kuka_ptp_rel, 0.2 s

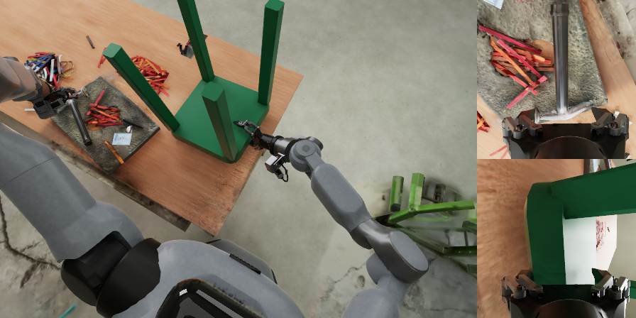R joints -4 73 -53 73 -35 23 -18, 512 232 793, 14 88 -46, 8 46 89, 90. L joints 94 37 22 -76 9 -19 -9, 279 823 849, 22 35 -91, -85 53 0, 89. Camera 103 7 1697, 32 18 -93, 48 -88 0

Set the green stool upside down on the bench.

R: PTP_REL {A1 -0.16, A2 -1.82, A3 -0.05, A4 1.31, A5 -0.12, A6 0.31, A7 0.47}
L: GRIP(89.8)
